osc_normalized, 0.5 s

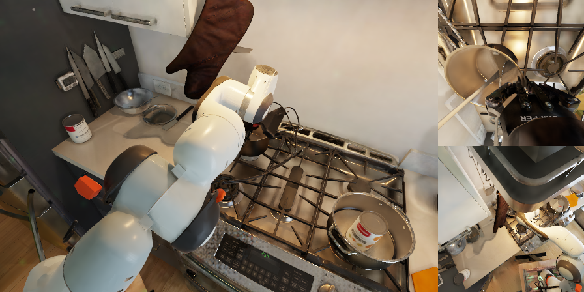R 686 267 123, -4 17 -98, -89 -46 -4, 15. Camera 214 -251 788, 40 59 -70, 82 -57 -1

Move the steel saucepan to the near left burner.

[-0.004, 0.005, 0.004, -0.004, -0.006, 0.003, 1.00]
